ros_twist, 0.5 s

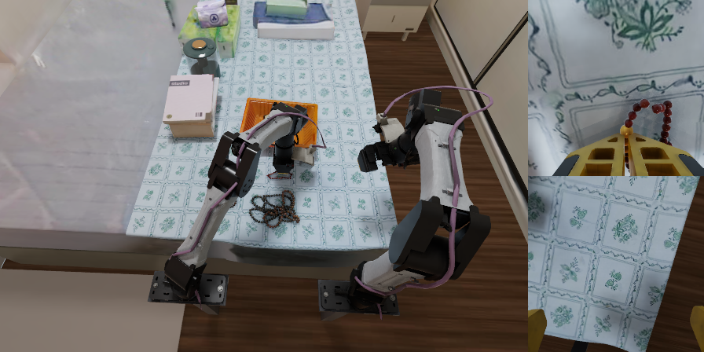R 315 -282 197, 27 9 -96, 25 -97 -1, 94. L 396 -23 13, -11 -4 -99, -99 5 11, 2. Camera -138 14 843, 52 3 -85, 5 -100 0

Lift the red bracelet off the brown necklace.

right_twist: {linear: {x: 0.000, y: 0.001, z: 0.000}, angular: {x: 0.00, y: -0.01, z: 0.00}}
right_gripper: {position: 0.079}
left_twist: {linear: {x: 0.000, y: 0.001, z: 0.001}, angular: {x: -0.01, y: 0.00, z: 0.00}}
left_gripper: {position: 0.022}
